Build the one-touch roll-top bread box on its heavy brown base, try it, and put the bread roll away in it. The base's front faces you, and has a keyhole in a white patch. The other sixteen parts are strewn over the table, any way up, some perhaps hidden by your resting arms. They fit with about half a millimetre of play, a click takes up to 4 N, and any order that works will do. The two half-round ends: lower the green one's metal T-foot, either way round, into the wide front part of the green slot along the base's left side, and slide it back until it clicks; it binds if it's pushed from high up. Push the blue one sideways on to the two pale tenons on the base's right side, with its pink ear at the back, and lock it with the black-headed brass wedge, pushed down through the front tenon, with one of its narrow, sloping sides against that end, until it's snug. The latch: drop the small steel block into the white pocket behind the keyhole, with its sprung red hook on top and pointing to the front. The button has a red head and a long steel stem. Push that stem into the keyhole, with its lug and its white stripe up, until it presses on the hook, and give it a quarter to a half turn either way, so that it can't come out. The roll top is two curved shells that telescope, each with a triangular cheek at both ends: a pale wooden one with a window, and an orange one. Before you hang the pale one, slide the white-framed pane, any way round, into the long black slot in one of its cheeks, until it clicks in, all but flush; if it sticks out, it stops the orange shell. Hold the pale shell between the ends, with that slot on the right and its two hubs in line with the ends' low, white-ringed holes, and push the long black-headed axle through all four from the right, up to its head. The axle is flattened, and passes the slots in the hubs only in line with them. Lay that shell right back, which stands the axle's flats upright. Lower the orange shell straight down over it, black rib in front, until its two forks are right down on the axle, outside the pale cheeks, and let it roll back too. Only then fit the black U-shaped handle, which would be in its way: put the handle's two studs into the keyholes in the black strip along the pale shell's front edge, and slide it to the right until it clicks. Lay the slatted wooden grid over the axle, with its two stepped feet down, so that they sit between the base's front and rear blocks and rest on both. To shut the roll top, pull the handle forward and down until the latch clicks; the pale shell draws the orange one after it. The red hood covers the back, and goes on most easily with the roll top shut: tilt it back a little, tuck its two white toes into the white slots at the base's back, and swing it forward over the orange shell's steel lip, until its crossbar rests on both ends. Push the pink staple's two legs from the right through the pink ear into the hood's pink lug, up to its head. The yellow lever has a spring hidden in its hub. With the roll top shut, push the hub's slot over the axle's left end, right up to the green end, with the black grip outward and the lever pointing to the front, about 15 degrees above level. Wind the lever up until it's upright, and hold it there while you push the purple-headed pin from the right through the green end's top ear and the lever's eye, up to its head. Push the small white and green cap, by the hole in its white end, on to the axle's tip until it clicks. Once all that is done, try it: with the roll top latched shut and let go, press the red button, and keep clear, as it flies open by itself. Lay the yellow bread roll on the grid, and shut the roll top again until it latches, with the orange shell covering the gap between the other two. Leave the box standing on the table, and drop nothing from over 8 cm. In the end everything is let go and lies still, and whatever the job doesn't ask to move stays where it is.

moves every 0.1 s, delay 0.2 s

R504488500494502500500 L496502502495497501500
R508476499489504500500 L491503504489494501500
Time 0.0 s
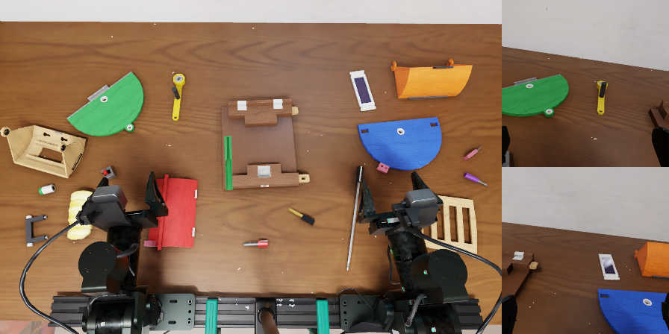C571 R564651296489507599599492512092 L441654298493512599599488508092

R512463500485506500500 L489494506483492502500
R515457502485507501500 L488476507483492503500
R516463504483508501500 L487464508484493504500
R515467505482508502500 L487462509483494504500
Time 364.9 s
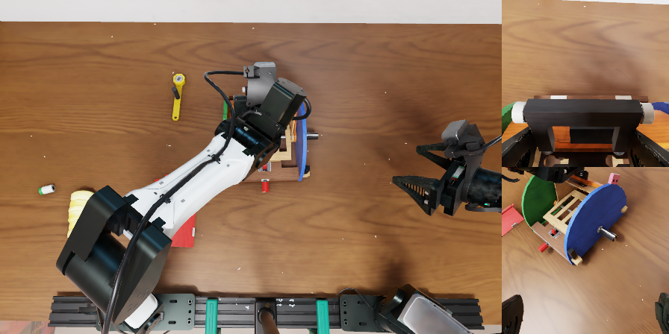C571 R568640298432553550568521570083 L504660344498562578600499503056

L500504500
L500504500
L500504500
L500503500
L500503500
L500503500
L500503500
hold
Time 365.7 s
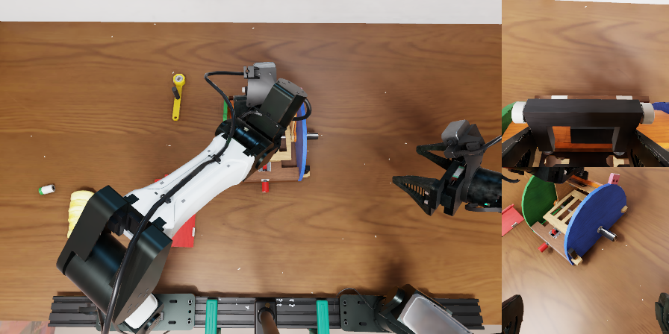C571 R568640298432553550568521570083 L504660344498562578600499503056

hold
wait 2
L500502498
L500504496
L500504496
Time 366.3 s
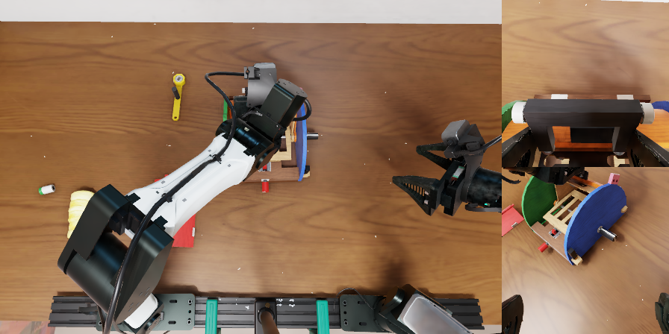C571 R568640298432553550568521570083 L504661344498562578600500503056

L501504496
L501504497
L500503497
L500500498
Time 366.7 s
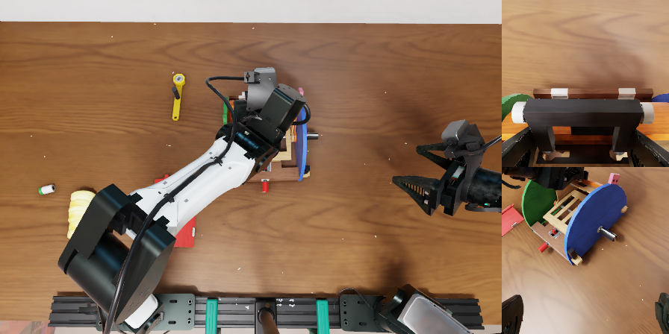C571 R568640298432553550568521570083 L504663342498563578600500503056

L500498499
L500496500
L500497500
L500497500
L500497500
L500497500
L500497500
L500497500
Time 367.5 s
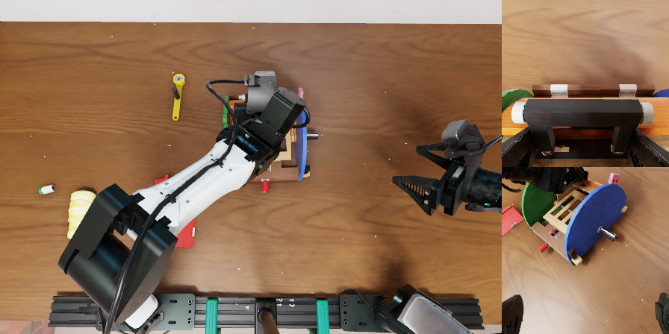C571 R568640298432553550568521570083 L504664342498563578600500503056

L500497500
L500497500
L500497500
L500497500
L500499499
L501501498
L499503500
L497504503
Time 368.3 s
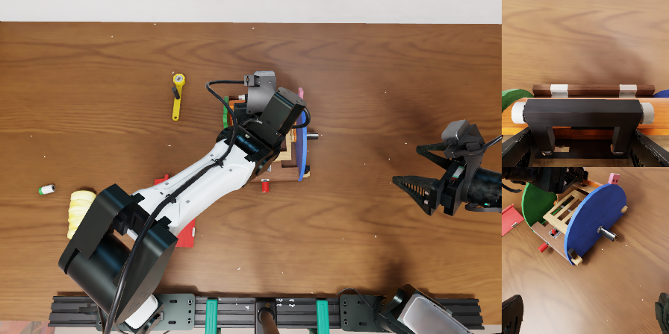C571 R568640298432553550568521570083 L504664342497563578600500503056

L499505501
L501506499
L500506499
L500506499
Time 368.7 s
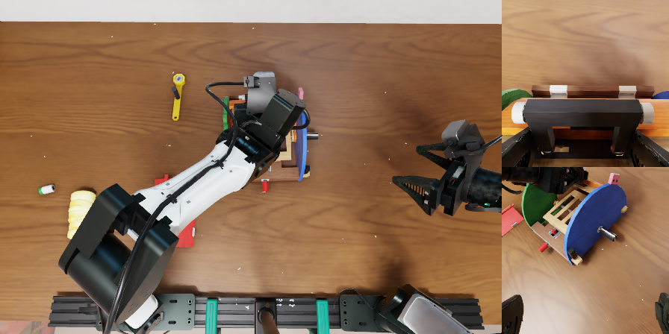C571 R568640298432553550568521570083 L504664342498562579600499504056

L500505499
L501505499
L501504499
L500504500
L500504500
L500504500
L500504500
L500504500
L500504500
L500503500
L500503500
L500502500
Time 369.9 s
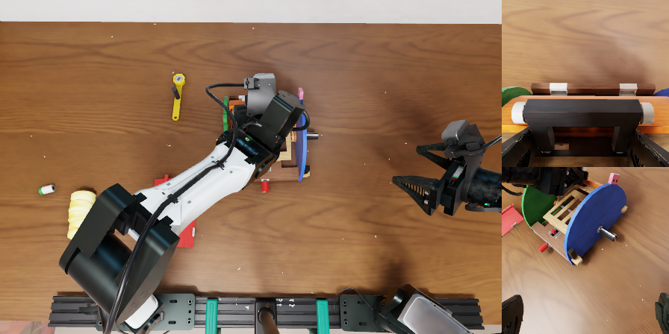C571 R568640298432553550568521570083 L504665341498562578600499504056

L500502500
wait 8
L503501499
L506501499501500500490
L507501499
L509500498
L512499497
L512499497
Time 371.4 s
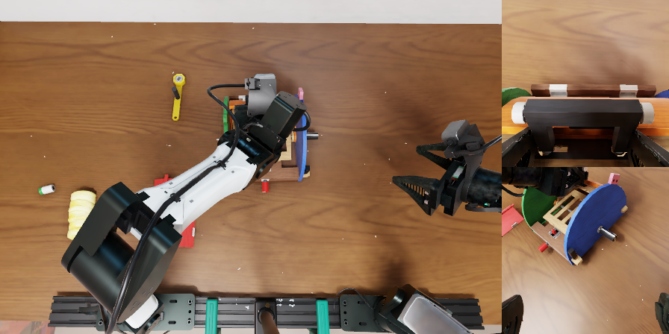C571 R568640298432553550568521570083 L504666342497561579600500504056

L511499498
L511499498
L510499498
L510499498
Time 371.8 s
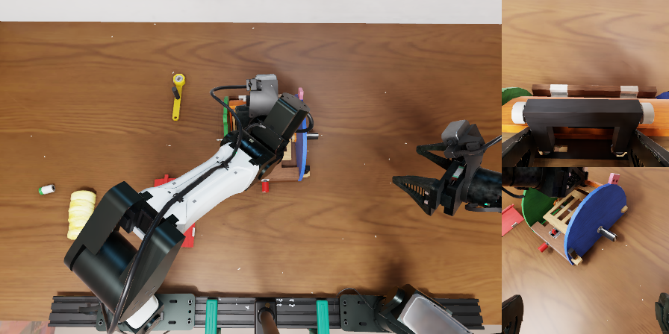C571 R568640298432553550568521570083 L505665342495560580600501506056

L510499498
L510499498
L509499498500503498490
L509499498500503498490
L509499498500503498490
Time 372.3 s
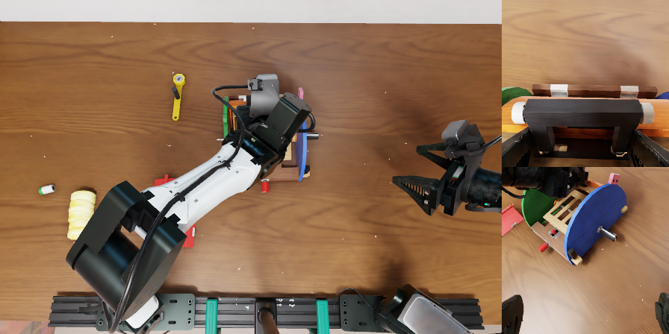C571 R568640298432553550568521570083 L505665342494560579600502506057

L508499498500503498490
L508499498500503498490
L507499498500503498490
L507499498500503498490
L506500498
L506500498
L505500498
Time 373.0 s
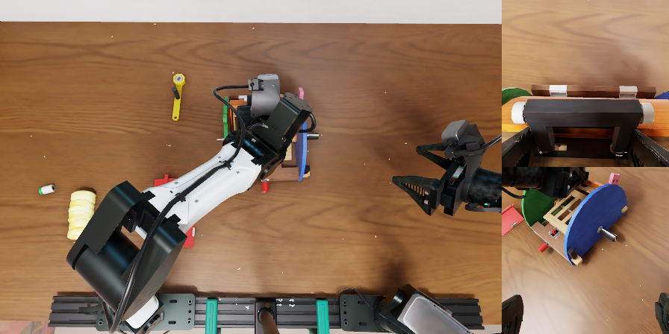C571 R568640298432553550568521570083 L505665342494560580600502506057

L506500498
L505500498
L505500498
L505500498
L505500498
L505500498
L505500498
L505500498499502498514
L505500498499502498506
L504500499
L492499503
L493499502
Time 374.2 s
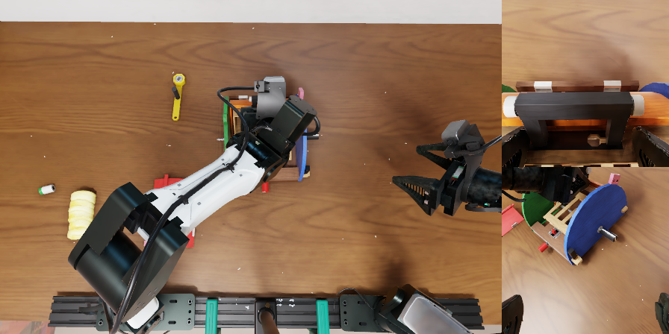C571 R568640298432553550568521570083 L509665340499561579600500502065

L493499503
L494499502
L496499503
L498499503499499500500
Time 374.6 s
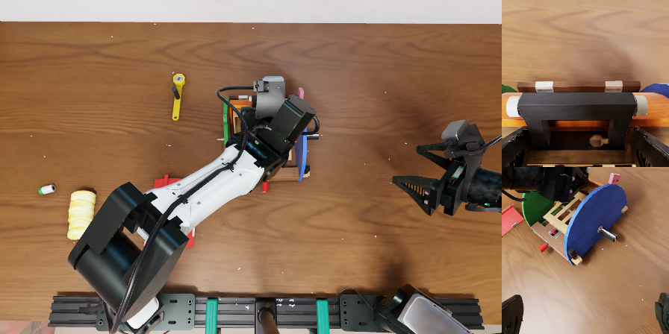C571 R568640298432553550568521570083 L509666341499561579600500502063

L501499504
L502499504498499500500
L502499504
L502499504
L502499504
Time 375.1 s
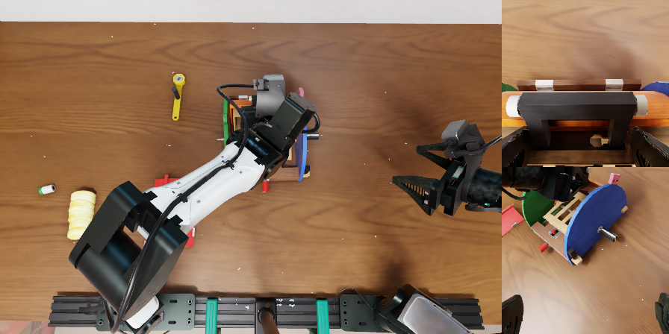C571 R568640298432553550568521570083 L509666341498563578600500502063

L502499504
L502499503
L502499503
L502498502
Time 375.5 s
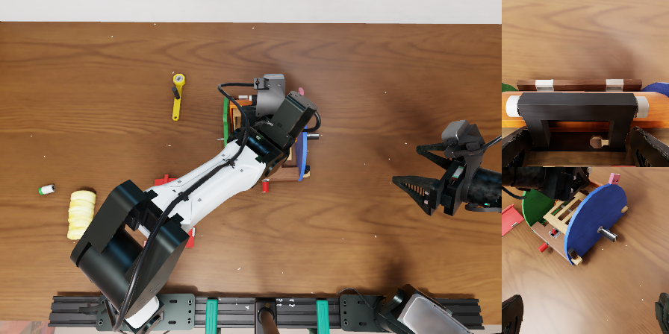C571 R568640298432553550568521570083 L509666341498563577600500503063

L502498502
L502498501
L501498501
L501498501
L501498501
L502498501
L501498501
L501499501
L501499501
L501499501
L498498501
L495498502502500499500
L493498502
L493499500501499501529
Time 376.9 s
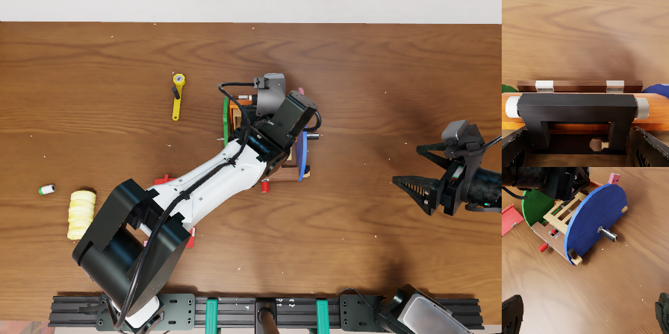C571 R568640298432553550568521570083 L509666341497563577600500503063

L494500497501499502529
L490500497501498504514
L485500498502496505500
L483500498502495506500
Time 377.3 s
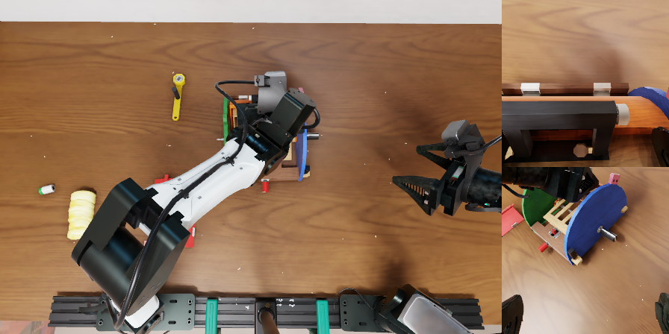C571 R568640298432553550568521570083 L511666342504563577600494500091

L484500498502495506500
L484500498502496506500
L486500498501496505500
L489499498501497504500
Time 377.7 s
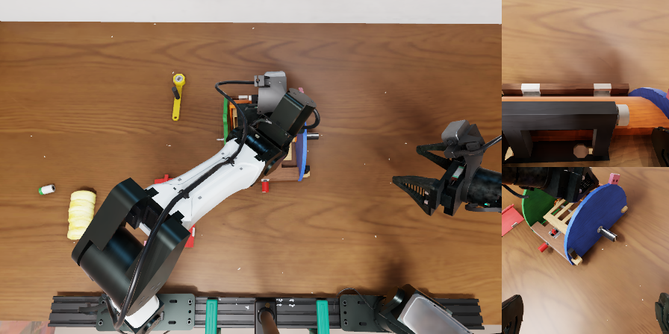C571 R568640298432553550568521570083 L511666342503563578600495501091

L493498499
L495498499
L498498499
L500498500
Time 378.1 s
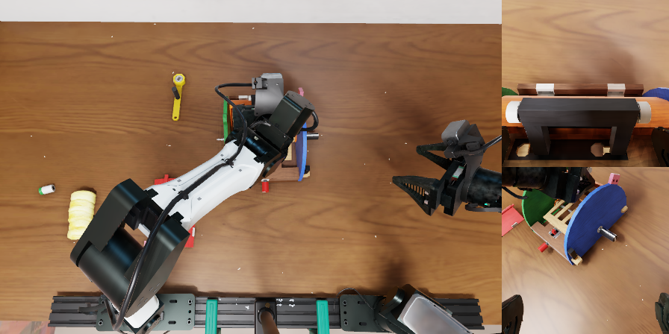C571 R568640298432553550568521570083 L508666342498562579600499503091

L500498501
L501498501
L501498500
L501498500
L501498501
L501498501
L502498501
L502498501
L503494495
L504490489500501499500
L505482485498501499500
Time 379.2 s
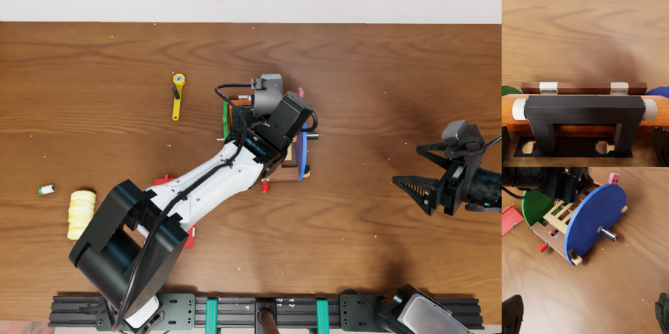C571 R568640298432553550568521570083 L507666341497562578600500504091

L508476483496501498500
L508470495490500497500
L511462509487500494500
L513463516488499491500
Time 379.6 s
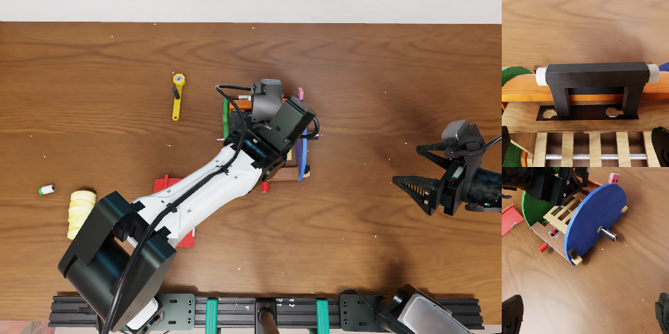C571 R568640298432553550568521570083 L505664335494569572600506502091

L509479516487499492500
L506503513488499495500
L508513513492500496500
L508515513496500497500
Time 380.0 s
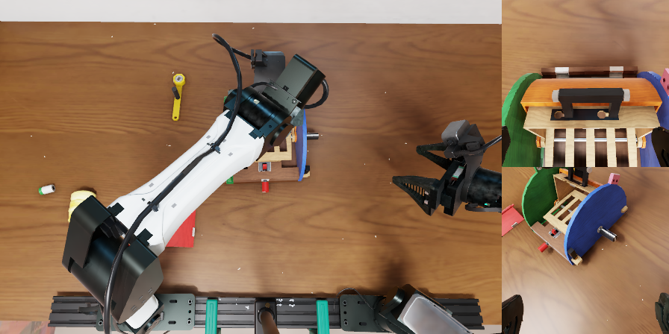C571 R568640298432553550568521570083 L506650336496578562600503503091

L506514512497499498500
L504510512
L504507511
L503506509
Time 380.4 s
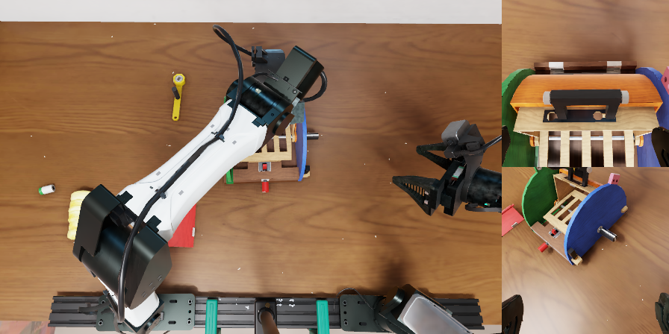C571 R568640298432553550568521570083 L507653338498581558600501502091

L503506509
L503506509
L503506508
L502506506
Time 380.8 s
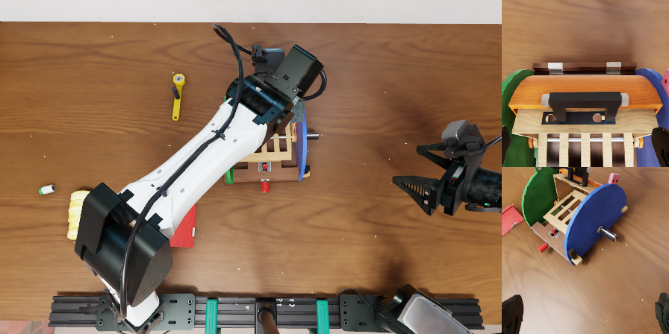C571 R568640298432553550568521570083 L507653338498581558600501502091

L502503504
L502500503
L501498502
hold
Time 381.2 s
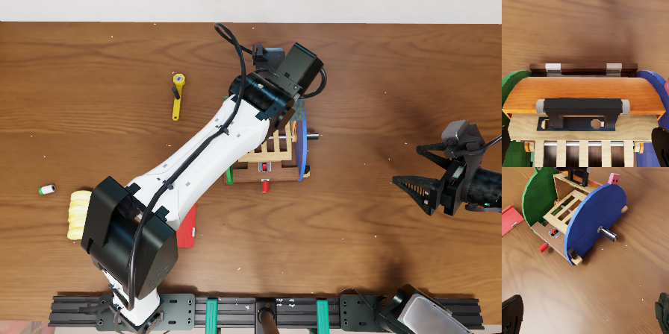C571 R568640298432553550568521570083 L508655340498582557600501503091

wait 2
L500502502
L500505504
L499506504
L499506501
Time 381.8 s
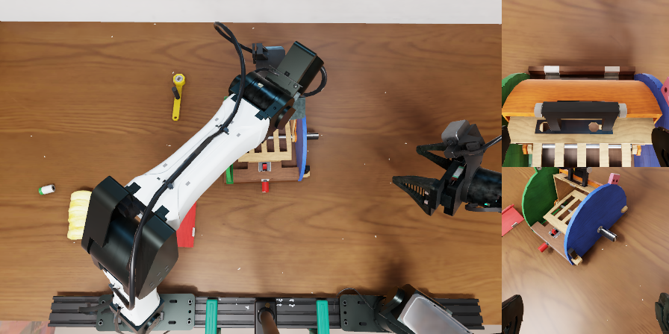C571 R568640298432553550568521570083 L508655340498582557600500503091

L499504499
L499502499
L499502499
L499502499
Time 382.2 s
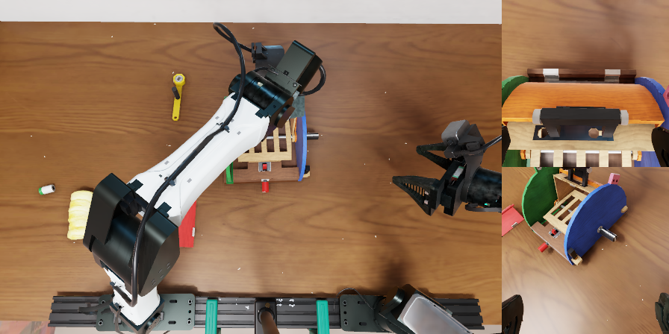C571 R568640298432553550568521570083 L508656341498582558600499504091

L499502499
L499502499
L499502499
L499502499
L499502499
L499502499
L499502499
L500502499
L500505500
L499507502
L499510504
L498512504
L498513504
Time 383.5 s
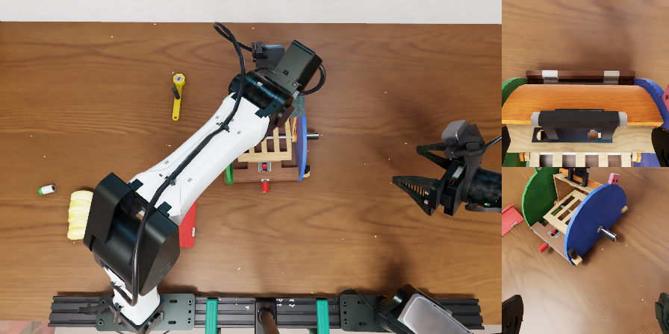C571 R568640298432553550568521570083 L508656342499581558600499504091

L499513503
L499510502
L499510501
L499510502
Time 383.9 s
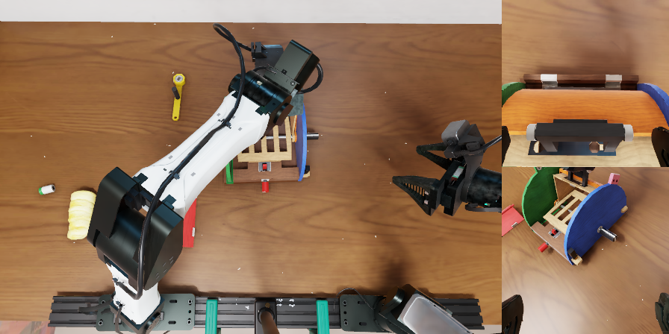C571 R568640298432553550568521570083 L508658344499581558600499504091

L499509502
L499509500
L500506499
L500505499
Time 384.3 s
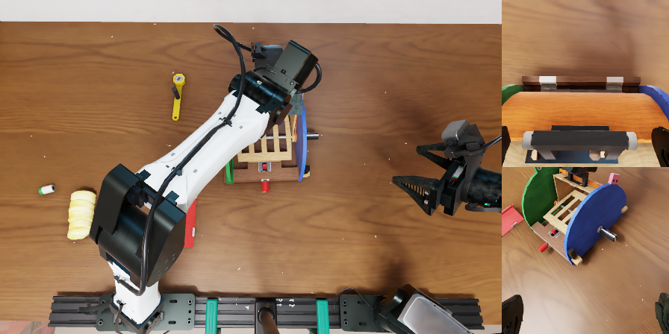C571 R568640298432553550568521570083 L508660345498581558600499504091

L500505499
L500504499
L500504498
L500503499
hold
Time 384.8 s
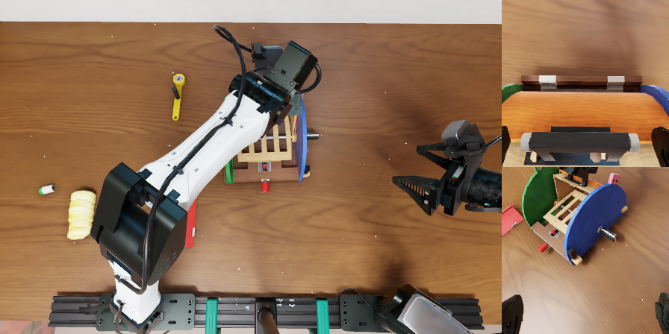C571 R568640298432553550568521570083 L508661345498582558600500504091

hold
hold
L500500500500500500474
L500500499500500500474
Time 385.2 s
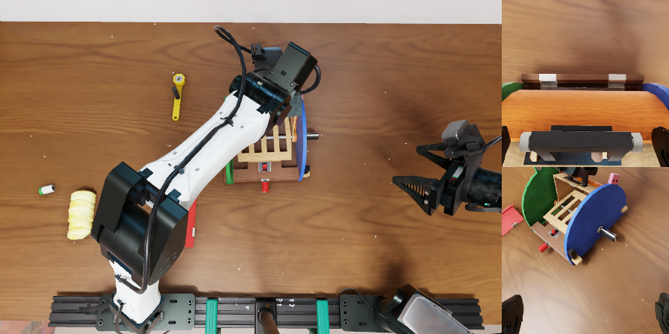C571 R568640298432553550568521570083 L508661345498582557600500504091

L500500500500500500487
L500500499500500500495
hold
hold
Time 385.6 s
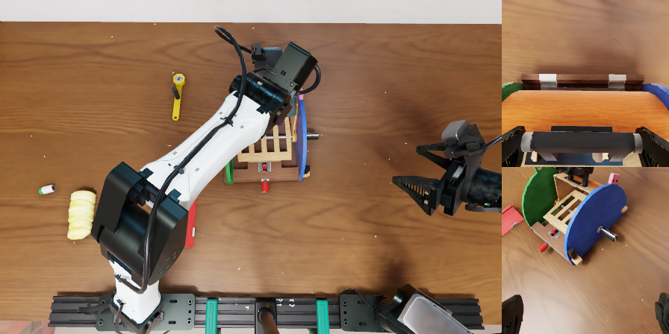C571 R568640298432553550568521570083 L508661345498582557600500504070

L502496485499501500506
L504492471497501500500
L503492460496501500500
L504492453495501500500
L504499450495500499500
L504504451495500499500
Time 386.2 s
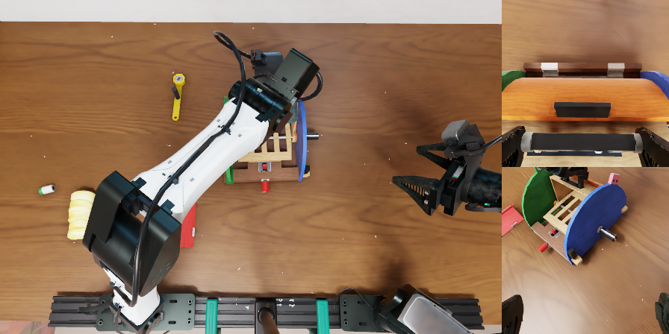C571 R568640298432553550568521570083 L508659339498582557600500503070

L504511452494500499500
L504516453493500499500
L503523455493499500500
L503527458493499500500
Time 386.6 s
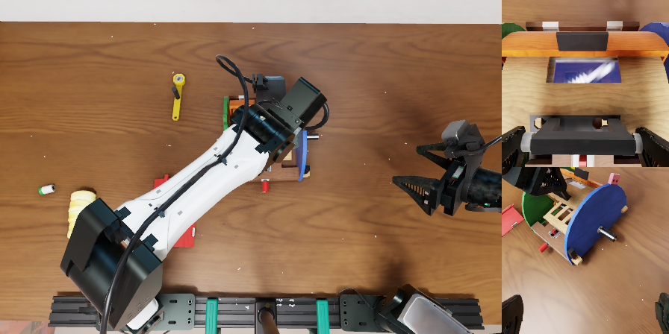C571 R568640298432553550568521570083 L508660325499584554600500503070

L503533462493499500500
L503535467494500499500
L502525479496500499500
L502521487498500499500
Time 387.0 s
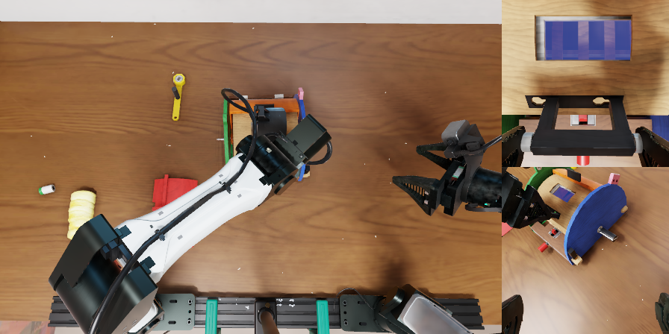C571 R568640298432553550568521570083 L509668311498588548600501503070

L503516491499500499500
L501513494
L502511496
L502510497500499500500
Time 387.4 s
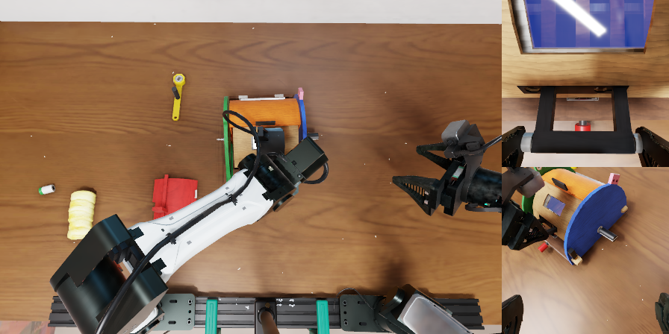C571 R568640298432553550568521570083 L509676306499590544600500502070

L502510498
L502509498
L502507499
L502506499
